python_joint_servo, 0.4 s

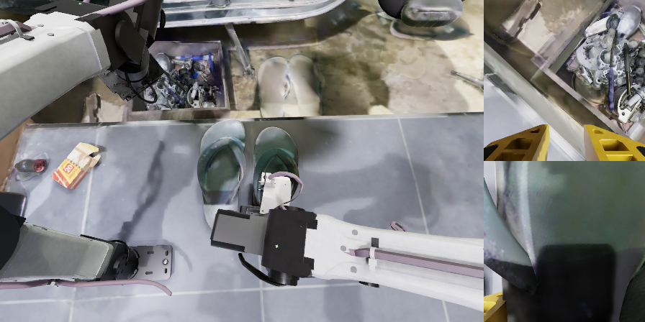R joints 77 80 39 -49 14 86, 80 -64 188, 23 -5 -97, -15 -99 2, 72. L joints -15 99 74 -48 -26 -53, 382 224 280, 37 36 -85, 68 -74 -2, 23. Camera 55 5 719, 30 -3 -95, -4 -100 2
right.servo_j([1.343, 1.395, 0.680, -0.861, 0.240, 1.496])
right.gripper.move(0.072)
left.servo_j([-0.263, 1.728, 1.291, -0.834, -0.455, -0.929])
left.gripper.move(0.023)

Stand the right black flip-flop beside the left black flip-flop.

right.servo_j([1.346, 1.386, 0.653, -0.848, 0.288, 1.510])
right.gripper.move(0.031)
left.gripper.move(0.024)
